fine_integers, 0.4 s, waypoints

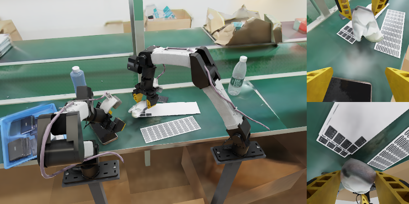R 279 56 90, -18 16 -97, -75 -67 3, 57. L 204 192 88, 41 -64 -65, -84 -54 0, 94. Camera -497 141 754, 76 -12 -64, -16 -99 0
27901,5641,9014,-27775,12471,3561,5686,20369,19230,8753,22277,-12169,10238,9400

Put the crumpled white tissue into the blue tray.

28067,7807,10029,-26558,14063,3489,4650,20599,18836,8830,22314,-11982,10160,9400
